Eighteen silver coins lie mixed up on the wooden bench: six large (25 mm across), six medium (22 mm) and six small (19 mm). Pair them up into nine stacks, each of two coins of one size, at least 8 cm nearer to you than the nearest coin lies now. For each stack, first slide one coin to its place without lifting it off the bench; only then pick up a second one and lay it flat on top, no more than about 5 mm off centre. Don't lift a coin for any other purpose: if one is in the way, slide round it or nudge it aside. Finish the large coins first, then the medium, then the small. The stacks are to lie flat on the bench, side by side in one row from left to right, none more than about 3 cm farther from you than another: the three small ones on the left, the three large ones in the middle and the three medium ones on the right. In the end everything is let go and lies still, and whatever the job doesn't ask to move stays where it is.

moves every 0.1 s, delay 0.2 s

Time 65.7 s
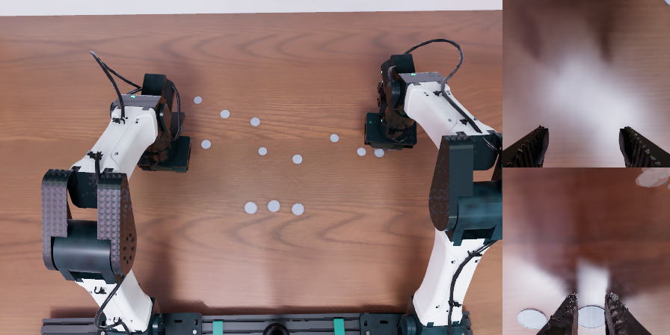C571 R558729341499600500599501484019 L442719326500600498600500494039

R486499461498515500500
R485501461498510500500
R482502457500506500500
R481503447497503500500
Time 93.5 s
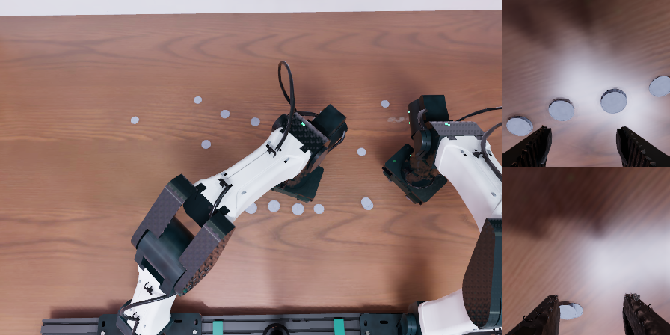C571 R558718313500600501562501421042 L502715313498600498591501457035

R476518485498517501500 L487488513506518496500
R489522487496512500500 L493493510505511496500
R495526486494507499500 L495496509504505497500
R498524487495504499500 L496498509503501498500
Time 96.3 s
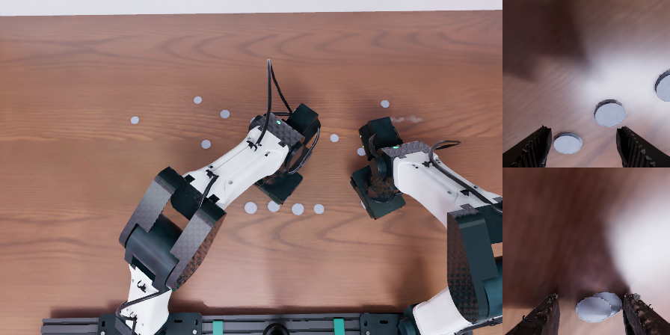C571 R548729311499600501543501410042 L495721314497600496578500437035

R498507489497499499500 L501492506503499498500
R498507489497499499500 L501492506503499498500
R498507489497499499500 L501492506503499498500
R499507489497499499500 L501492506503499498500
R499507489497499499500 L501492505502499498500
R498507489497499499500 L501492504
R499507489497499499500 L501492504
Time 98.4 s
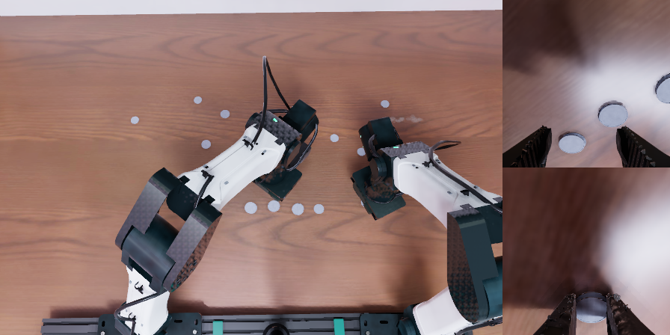C571 R549729310499600501543501410021 L495719315498600498578500438035

R498506490497499500518
R499507489497499499509
R499507489497499499500
R499507489497499499500
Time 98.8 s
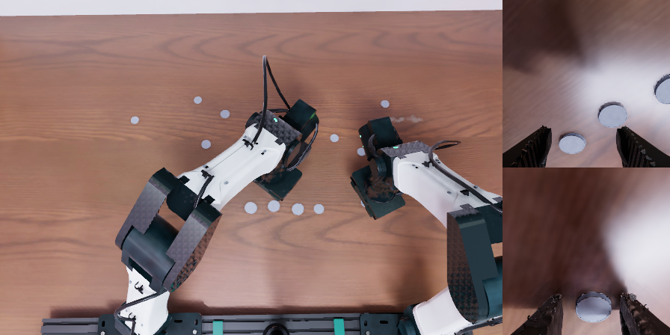C571 R548729311499600501544501410038 L496719316499600498578500438035

R499507489497499499500
R499507489497499499500
R499507489497499499500
R499507489497499499500
R499507489497499499500
R499507489497499499500
R499507489497499499500
R499507489497499499500
R499507489497499499500
R498489504504500501500 L498488510504498497500
R496472520512500503500 L496475521508496495500
R504464520509496502500 L478482530506490496505
R513460519506492500500 L463495535502486499505
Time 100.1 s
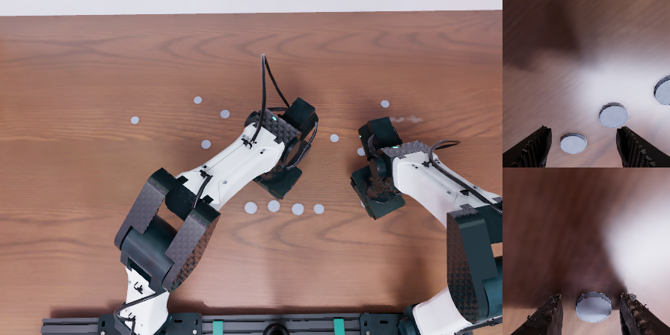C571 R548728311499600502544503410038 L495717318501600501580500439035

R533466521501483498500 L448512536497483502500
R549472525500474497500 L444520536495482503500
R560476531500466498500 L443523535494482503500
R563481530498460497500 L443523533494482503500
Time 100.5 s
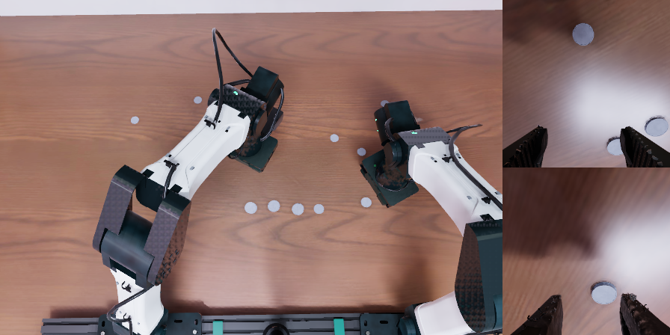C571 R557717318499600505551505414038 L480712333504600507590500457040

R564485530498456497500 L451521529495485502500
R564485532500454498500 L459521525496487502500
R557491529500458498500 L473527515495491502500
R549497524500461498500 L482531507494494502500
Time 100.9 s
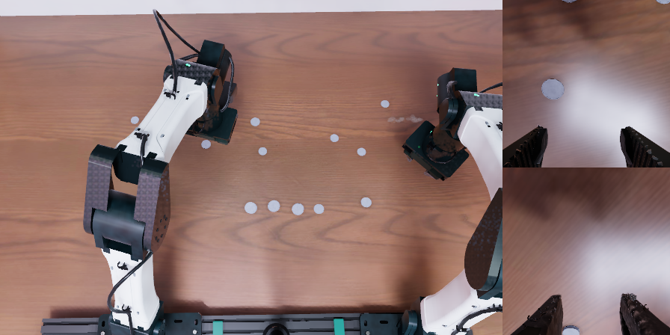C571 R579713329499600502577502436038 L462714345502600506597500476040

R533503516499470498500 L491535498493497502500
R523505510499477499500 L495537493493499502500
R512507503499486499500 L497537490494499502500
R506509498498492500500 L496539485492499502500
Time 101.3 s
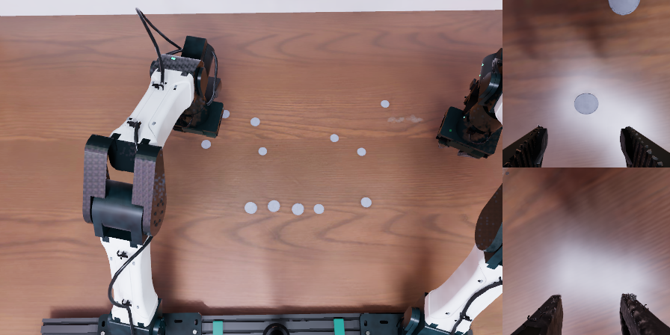C571 R591714335500600502593501462038 L458718348501600505598500480040

R502511494497496500500 L495539482491499502500
R501514491497498500500 L496537484491499502500
R501513491497498500500 L497535486492499502500
R502510492497499500500 L497535486493499502500
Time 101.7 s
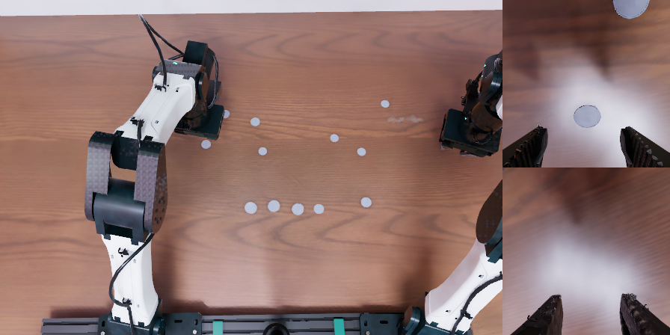C571 R592716335499600501595501468038 L458722347501600504598500480040

R503506495 L497535486493499502500
R503506495 L497535484492499502500
R503506494 L497535485492499502500
R503505494 L497534485492499502500
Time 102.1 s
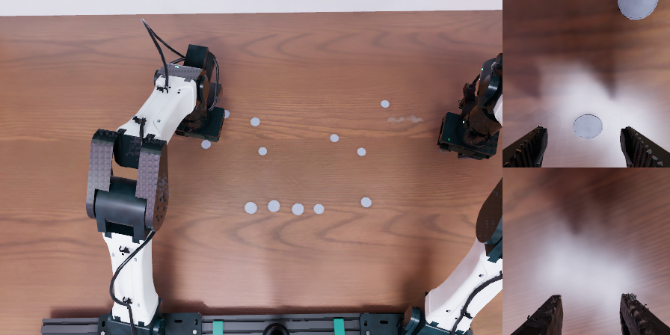C571 R592717335499600500595501469038 L458725348501600505598500480040

R502505494 L497528485492499502500
R503505495 L497522484492499502500
R503505495 L497518485493499502500
R503505495 L497517485493499502500
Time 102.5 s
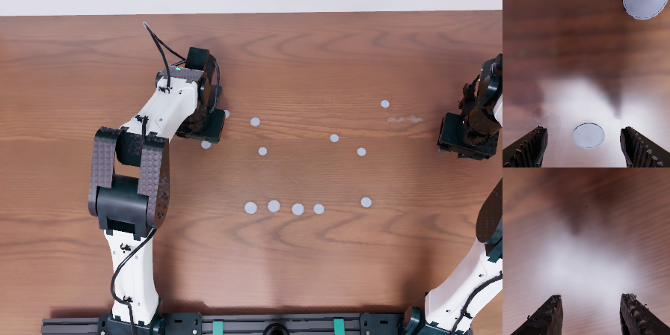C571 R591718334499600500595501469038 L458727348501600504598500480040

R503504495 L497517486494499502500
R503504495 L497517487494499502500
R502504495 L497517486494499502500
R502504495 L497517486494499502500
R502503496 L497517486494499502500
R502503496 L497517486493499502500
R502503497 L497517486493499502500
R502503496 L498516488494499501500
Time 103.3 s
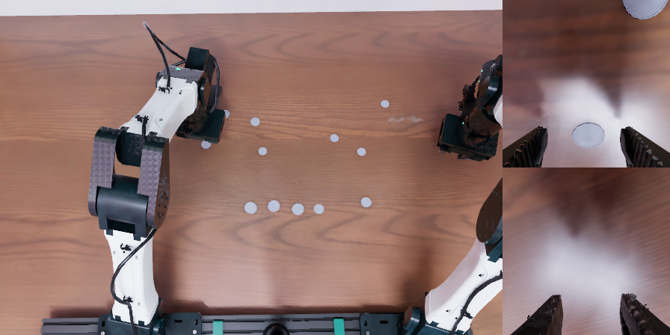C571 R592718334499600499595501469038 L458727347501600503598500480040

R502502497 L498516489495499501500
R502503497 L498516489495499501500
R502502497 L498516489495499501500
R502502497 L498515489495499501500
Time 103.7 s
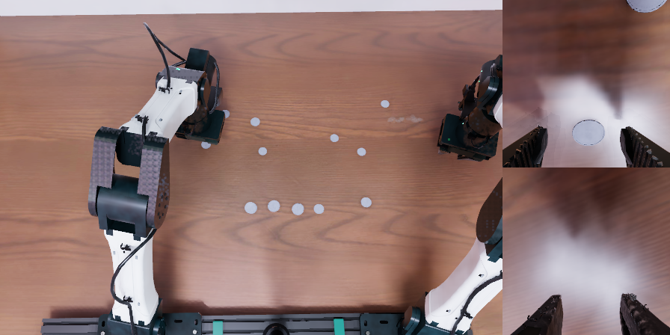C571 R592718334499600499595501469038 L458727347501600503598500480040

R502502497 L498515489495499501500
R502503497 L498515490495499501500
R502502497 L498514490495499501500
R502502497 L498514490495499501500
R502502497 L498514490495499501500
R502502497 L498514491495499501500
R502502497 L498514491495499501500
R501502497 L498514492496499501500
R501502498 L498514492496499501500
L498514491495499501500
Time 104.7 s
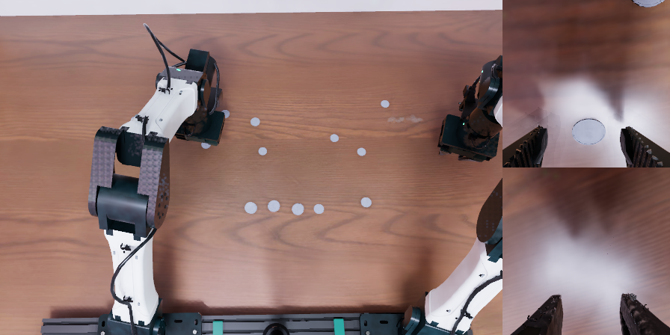C571 R592719333499600498595500469038 L458728346501600502598500480040

L498513491495499501500
L498513492496499501500
L499513493496499501500
L498516492496499501500
L498519492496499501500
L498522491495499501500
L499522493496499501500
L499520494497499501500
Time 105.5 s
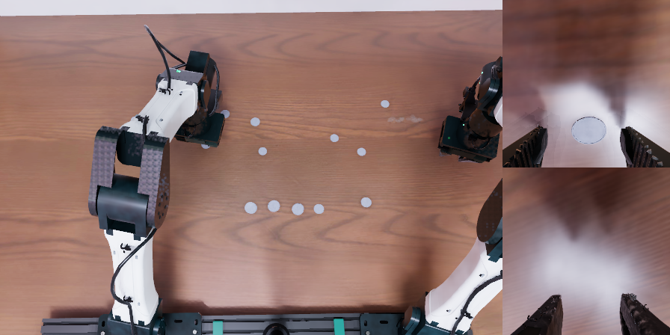C571 R592719333499600498595500469038 L457729345500600501598500480040

L499520494497500501500
L499520494497500501500
L499520494497500501500
L499520494497500501500
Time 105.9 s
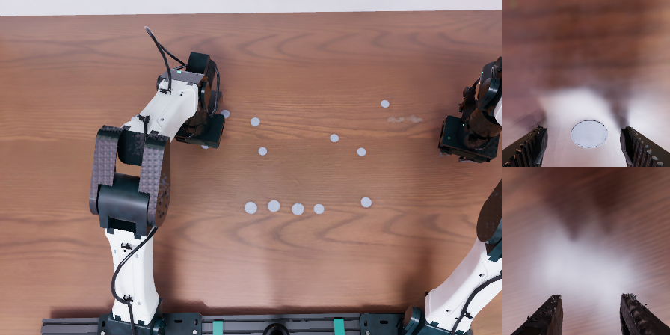C571 R592719333499600498595500469038 L457729345500600501598500480040

L499520494497500501500
L499520494497500501500
L499520494497500501500
L499520494497500501500
L499520494497500501500
L499520494497500501470
L499519494497500501470
L500520491495500501485
L499519490495500501490
L499519490495500501490
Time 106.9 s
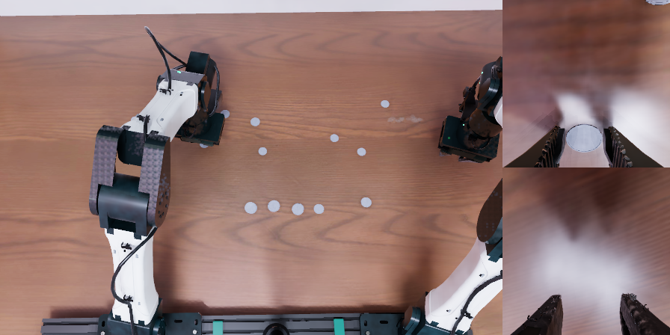C571 R592719333499600498595500469038 L457729346500600502598500480021

L499519490495500501490
L502490503503500499490
L504460516510500497490
L511453509509503498490
L517447502507505498490
L536448492506511498490
L552454483506516498490
L567465473506521498490
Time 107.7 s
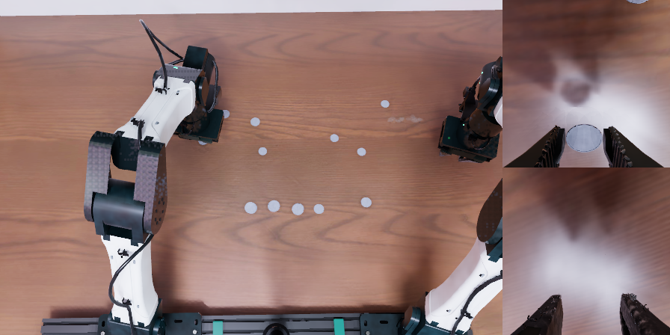C571 R592719333499600498595500469038 L459721345501600504598500479021

L570474467505522498490
L567484460502522499490
L565490459501521500490
L564495457500521500490
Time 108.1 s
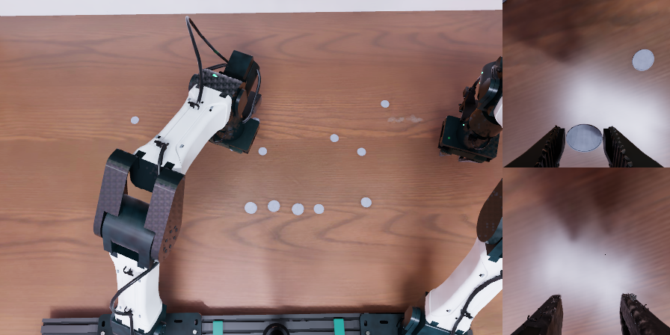C571 R592719333499600498595500469038 L482714335503600506590500456021

L563498456499521501490
L561502456498520502490
L562506458498519502490
L557506467499517501490
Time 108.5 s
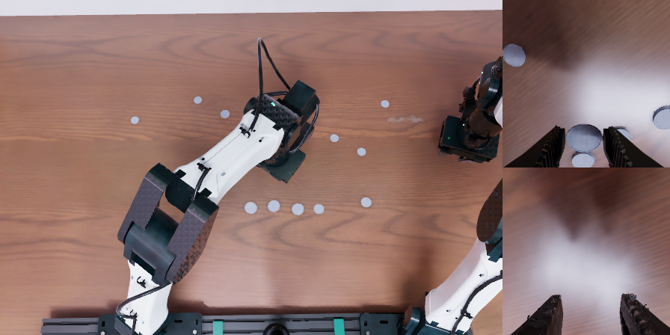C571 R592719333499600498595500469038 L503715320503600503576500435021

L550505472500515501490
L536504482501510500490
L527504489501507499490
L513508494501503500490
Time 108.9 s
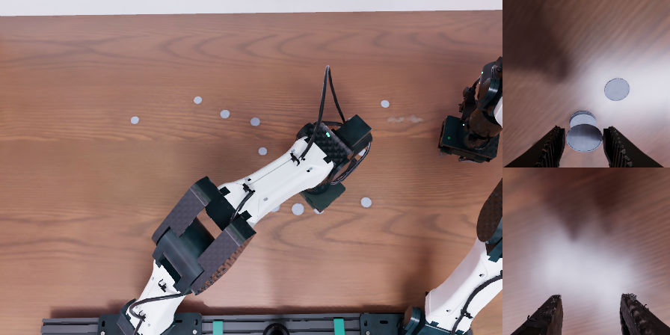C571 R592719333499600498595500469038 L519718309502600501563499423021

L506510496500502501490
L503512496
L499515494499501503490
L498515493498501503490
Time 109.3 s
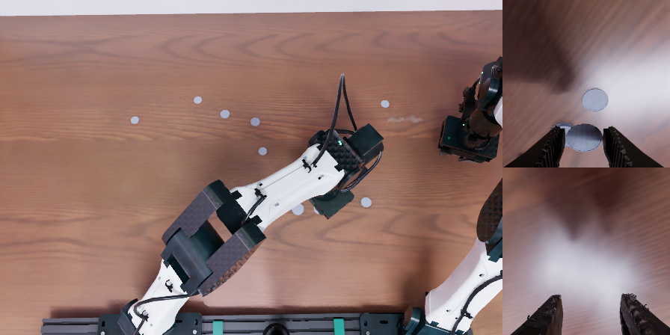C571 R592719333499600498595500469038 L521720309502600501562499421021

L499512494499501503490
L500509495
L502506496
L502506495
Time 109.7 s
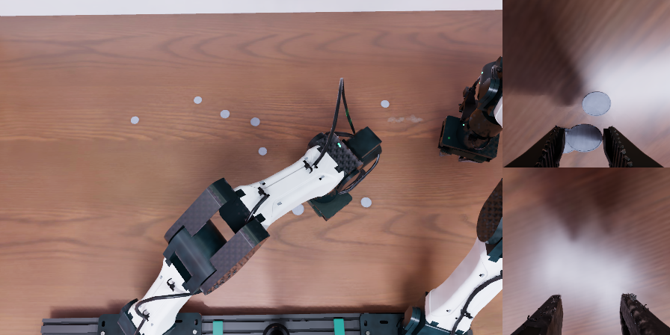C571 R592719333499600498595500469038 L520723308500600499562499421021

L502506495
L502506495
L502506495
L502506495
L501505496
L500503498
hold
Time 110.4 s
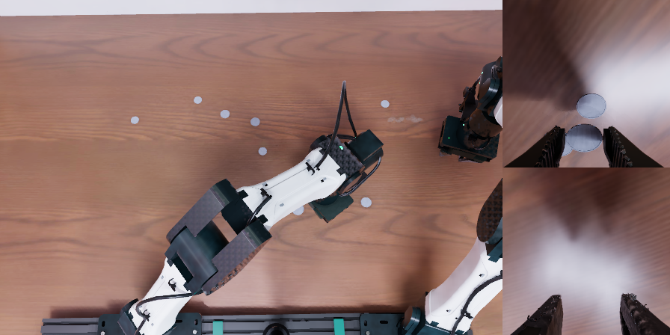C571 R592719333499600498595500469038 L521724306500600499561499421021

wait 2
L503504501
L506507501501501499490
L507509502
L505508502
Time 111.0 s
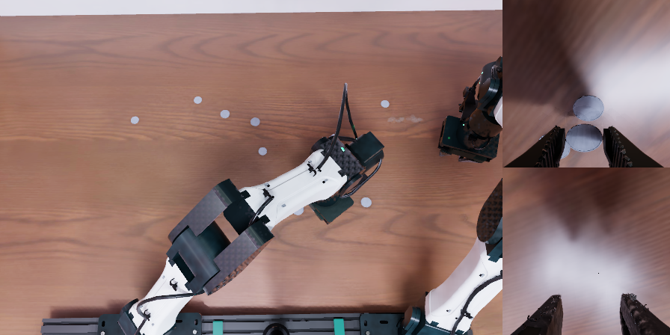C571 R592719333499600498595500469038 L521725307500600499561499421021

L502507501
L500505501
L500502500
L499501500
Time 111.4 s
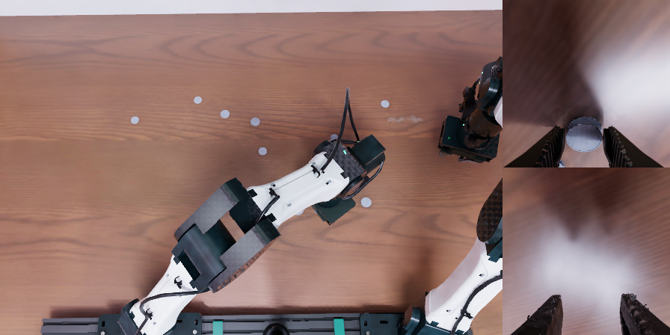C571 R592719333499600498595500469038 L523728307501600500561499421021

hold
hold
L500500500500500500514
L500500500500500500511
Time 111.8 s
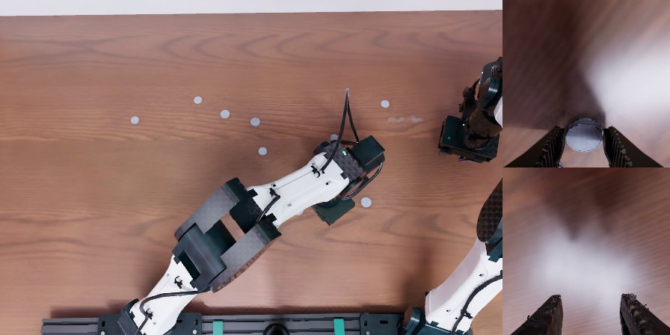C571 R592719333499600498595500469038 L523729307500600500561499421021

L500500500500500500506
hold
hold
hold
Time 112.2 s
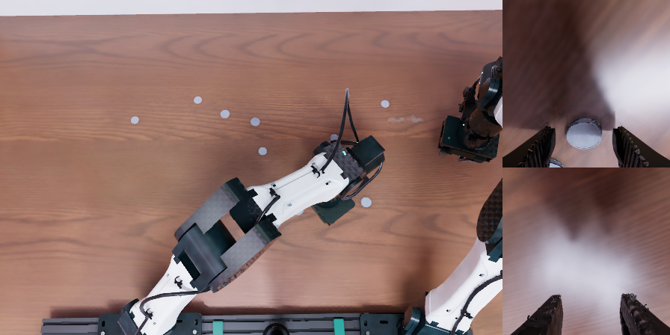C571 R592719333499600498595500469038 L523729307500600499561499421031

L499504500499500501500
L498508499498500502500
L498507499
L499503500
L499503500
L499503500
L499503500
L499503500
L499503500
L499503500
L507482506503500496500
L515460512507500490500
L509452517507495491500
L502444521506491493500
L491444534506479493500
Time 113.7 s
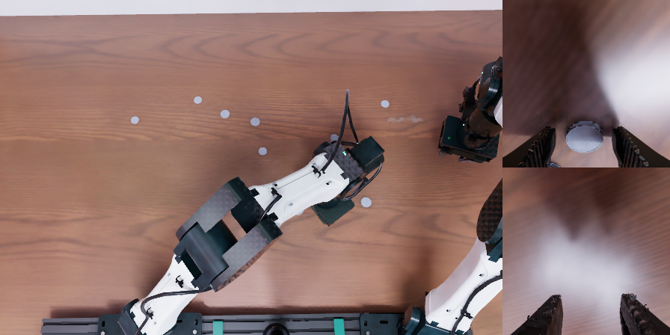C571 R592719333499600498595500469038 L523728307501600500561499421031

L481449549507469493500
L470465558507460495500
L466477559506456496500
L465487556505455498500
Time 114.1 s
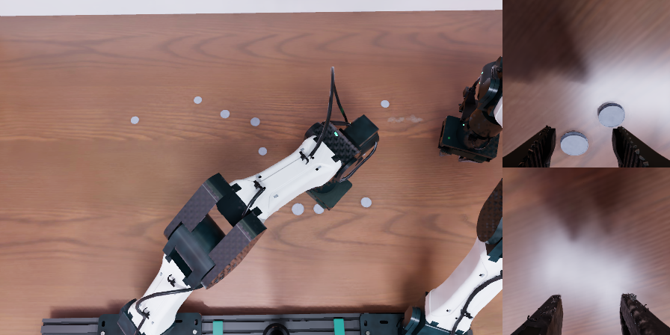C571 R592719333499600498595500469038 L517719317502600502579500439031

L465496554503454499500
L465500552503454500500
L464499551503454500500
L464492552505454499500
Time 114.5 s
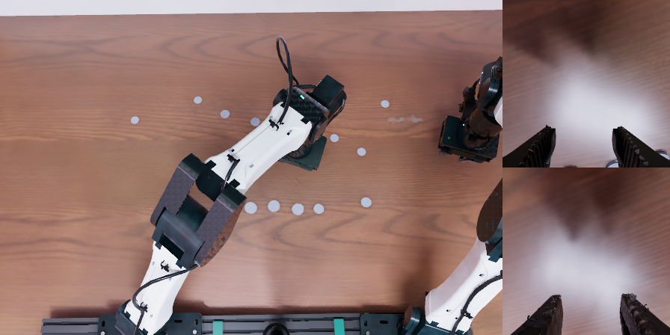C571 R592719333499600498595500469038 L506719333500600506598501480031

L464488555506453498500
L463489554506453499500
L462491554506453499500
L466495547506458499500
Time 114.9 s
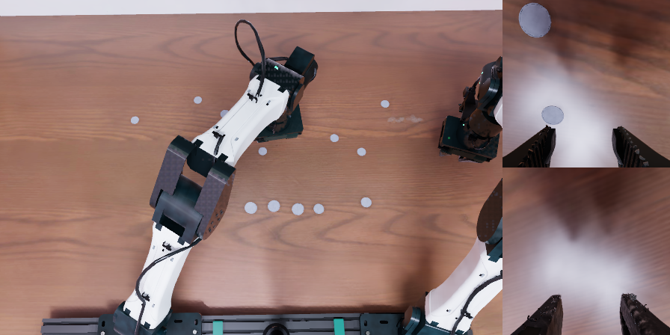C571 R592719333499600498595500469038 L495719349497600508596501526031

L470498541506462499500
L477504528504472499500
L482509519504479500500
L487512509501487501500
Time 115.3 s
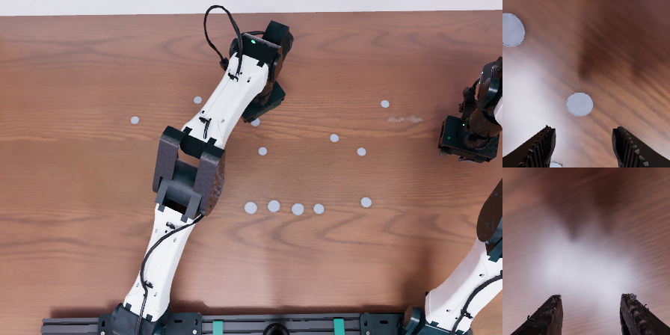C571 R592719333499600498595500469038 L486721361494599509579499561031

L490513504499492502500
L491514503499496502500
L491511505500497501500
L492506505
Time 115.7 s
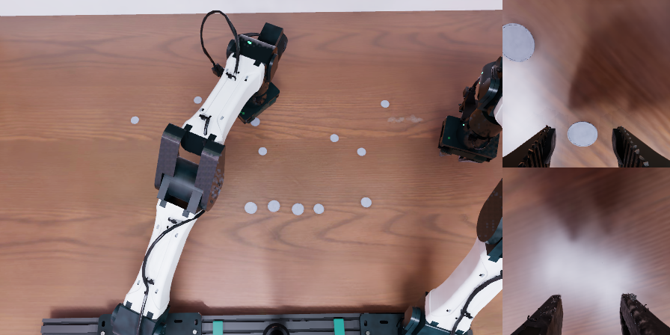C571 R592719333499600498595500469038 L484727361491599506573502568031

L491506503
L491508502
L492508503
L491508503
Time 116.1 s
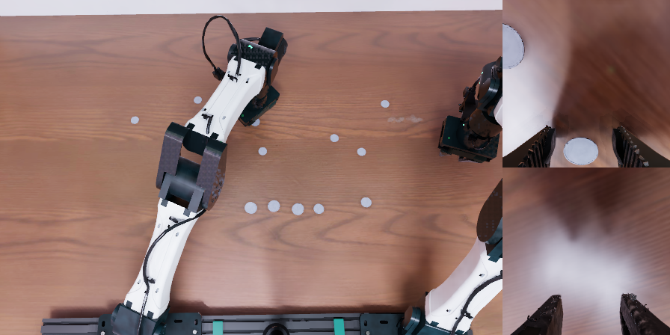C571 R592719333499600498595500469038 L484729362492599507573501568031

L491508500
L490508499
L490508499
L490508499
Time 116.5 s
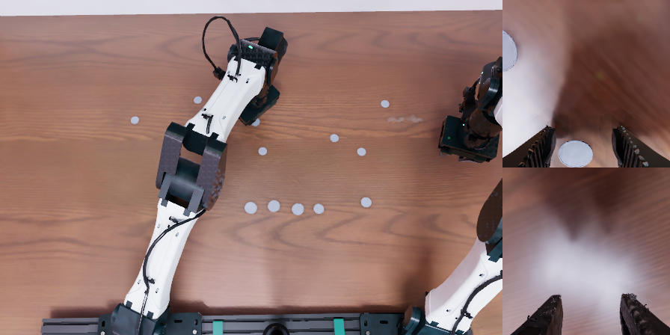C571 R592719333499600498595500469038 L485729363492599508573500568031

L490508500
L490508500
L490508500
L492503499499499502487
L495498499499499502487
L504498493498500501493
